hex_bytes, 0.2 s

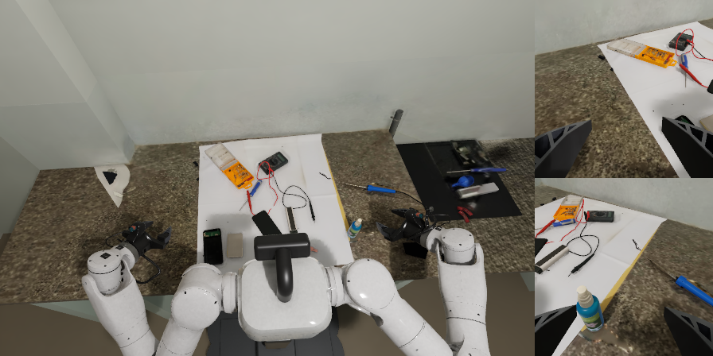R 419 956 445, -47 58 67, 81 -1 58, 80. L -387 942 415, 23 58 78, 96 2 -29, 79. Camera 1138, -1 84 55, 100 1 0

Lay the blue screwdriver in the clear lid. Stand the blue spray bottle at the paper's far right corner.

6D176C967A627D063D13D88994FA037C87B68281EC
